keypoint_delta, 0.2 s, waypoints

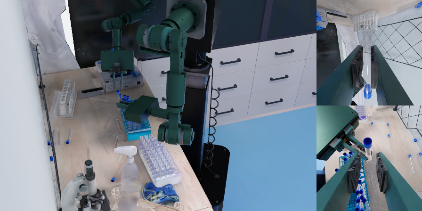R -186 1096 1580, 2 76 -64, -100 -1 -3, 23. L -175 1168 1541, -84 17 52, -53 0 -85, 11. Base. Head 12 65. Camera 1352, 0 61 80, 100 0 0

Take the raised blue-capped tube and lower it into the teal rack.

R500504496495500501504501501 L500500500506500509494500491 B500500500 E500500
